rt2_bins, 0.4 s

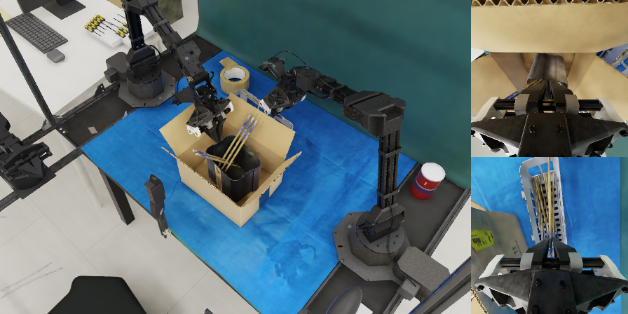R 157 3 114, -5 33 -94, 96 -23 -13, 4. L -65 50 143, -4 -33 -94, 100 2 -5, 0. Camera -617 -523 1074, 46 41 -79, 67 -74 0

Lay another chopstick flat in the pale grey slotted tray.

0 126 129 95 145 115 128 255 128 128 128 128 128 128 255
